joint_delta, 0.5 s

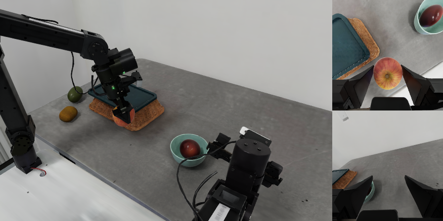R joints -2 29 9 5 -14 14, 274 -274 152, 93 19 -31, 11 -95 -28, 85. L joints -36 88 67 -53 0 1, 263 120 117, 19 -13 -97, -60 -80 -1, 70. Camera -199 -345 585, 68 45 -58, 54 -84 -1

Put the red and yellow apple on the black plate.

R488492502519529502501 L598602678396525571493
